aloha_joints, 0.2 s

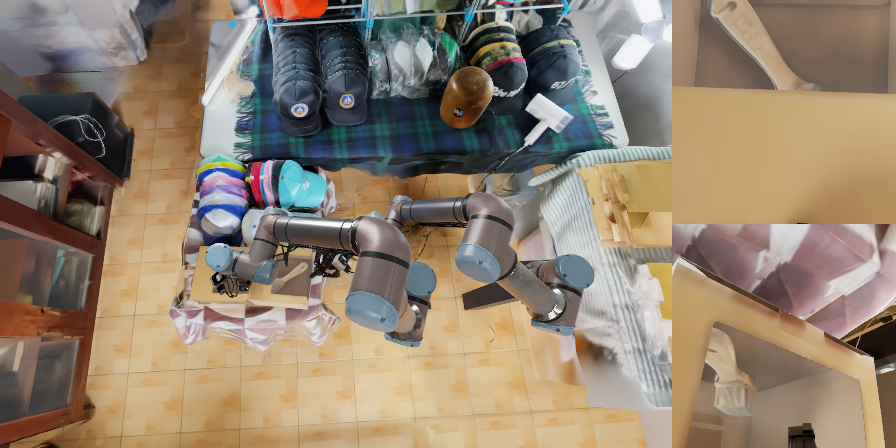R joints 152 -36 88 -187 -38 -37, 54 591 150, -49 76 -43, -84 -54 1, 0. L joints 161 -71 104 -119 -91 -13, 59 810 167, -1 -7 -100, -100 9 0, 0. Camera -180 516 1456, 31 -1 -95, -5 -100 0
[2.803, -1.239, 1.816, -2.074, -1.586, -0.230, 0.00, 2.657, -0.629, 1.543, -3.271, -0.665, -0.644, 0.00]

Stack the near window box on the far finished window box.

[2.802, -1.279, 1.781, -1.996, -1.587, -0.230, 0.00, 2.657, -0.688, 1.553, -3.226, -0.665, -0.644, 0.00]
